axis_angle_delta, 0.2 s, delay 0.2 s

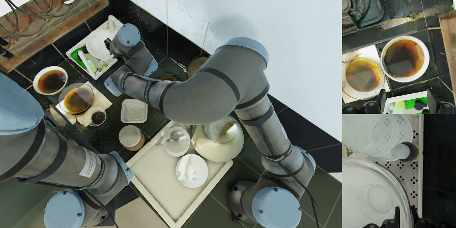R 690 290 66, 39 48 -78, -49 -61 -62, 17. L 523 581 290, 8 -4 -100, 86 51 5, 59. Camera 81 1 761, 37 -1 -93, -1 -100 0

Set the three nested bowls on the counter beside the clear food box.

right position: -0.5 -0.4 2.3; rotation: -0.18 0.41 -0.89 0.1; gripper: 0.0
left position: 0.0 0.0 0.0; gripper: 5.9
